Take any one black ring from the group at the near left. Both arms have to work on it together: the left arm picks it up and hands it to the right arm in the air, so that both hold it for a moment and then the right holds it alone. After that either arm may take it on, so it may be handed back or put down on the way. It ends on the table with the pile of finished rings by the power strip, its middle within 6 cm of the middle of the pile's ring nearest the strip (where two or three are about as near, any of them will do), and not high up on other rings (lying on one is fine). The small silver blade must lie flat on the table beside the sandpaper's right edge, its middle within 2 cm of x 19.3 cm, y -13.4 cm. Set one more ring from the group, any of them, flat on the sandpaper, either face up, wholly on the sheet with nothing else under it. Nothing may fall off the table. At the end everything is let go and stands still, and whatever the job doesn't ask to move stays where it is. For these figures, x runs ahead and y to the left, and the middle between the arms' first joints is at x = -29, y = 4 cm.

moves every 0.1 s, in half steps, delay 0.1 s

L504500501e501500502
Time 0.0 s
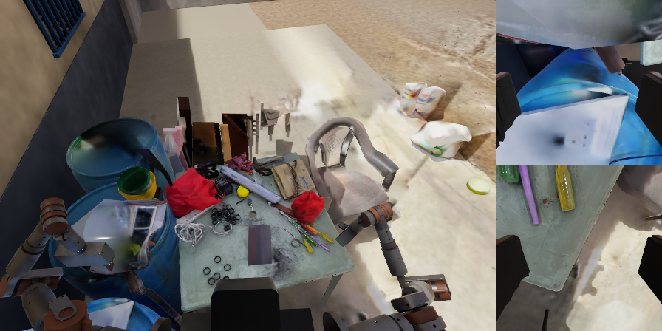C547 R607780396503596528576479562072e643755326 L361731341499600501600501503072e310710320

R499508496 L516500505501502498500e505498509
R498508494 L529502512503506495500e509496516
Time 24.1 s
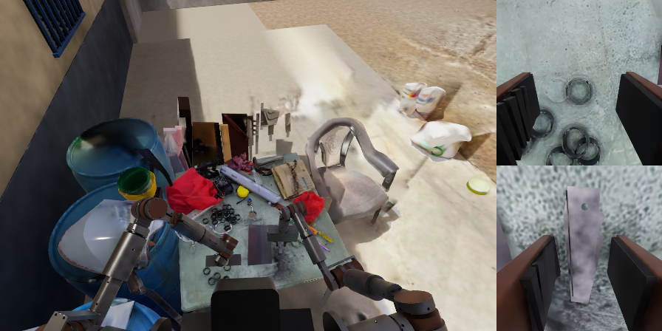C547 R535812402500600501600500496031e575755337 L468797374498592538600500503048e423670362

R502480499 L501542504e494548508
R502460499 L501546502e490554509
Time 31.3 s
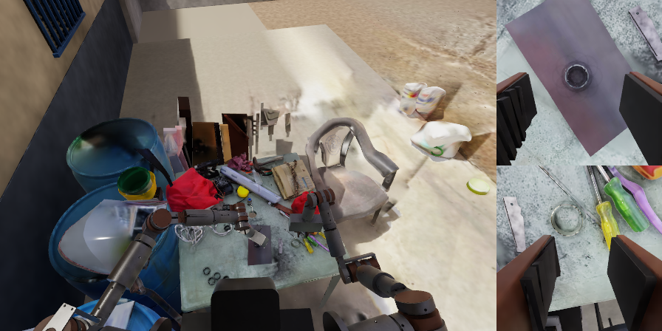C547 R559787401500600501600500495031e590754343 L504791399521593531583500444052e421687363

hold
hold
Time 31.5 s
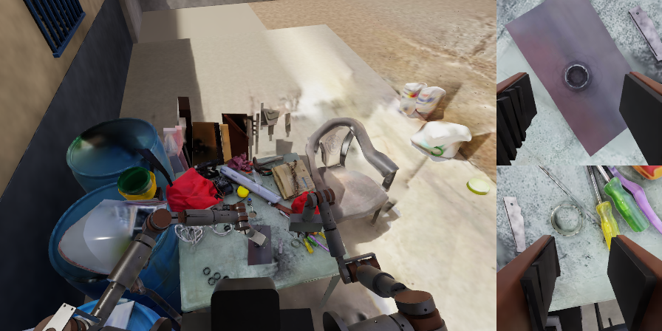C547 R559787401500600501600500495031e590754343 L504791399521593531583500444052e421687363

hold
hold
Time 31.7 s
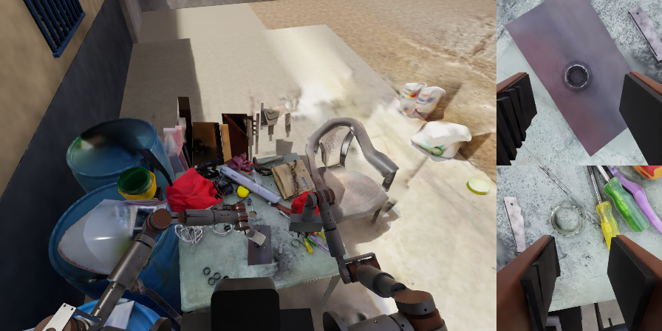C547 R559787401500600501600500495031e590754343 L504791399521593531583500444052e421687363

done
